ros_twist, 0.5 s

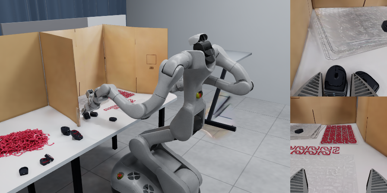R 125 -225 133, 90 1 -43, 0 -100 -3, 119. L 435 260 46, 73 -23 -64, -30 -95 1, 53. Base. Camera -961 1443 818, 56 -76 -34, -80 -59 0

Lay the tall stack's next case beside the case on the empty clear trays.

right_twist: {linear: {x: 0.000, y: 0.000, z: 0.000}, angular: {x: 0.00, y: 0.00, z: 0.00}}
right_gripper: {position: 0.119}
left_twist: {linear: {x: 0.004, y: 0.000, z: 0.002}, angular: {x: 0.01, y: -0.01, z: 0.02}}
left_gripper: {position: 0.037}
cmd_vel: {linear: {x: 0.000, y: 0.000}, angular: {z: 0.000}}
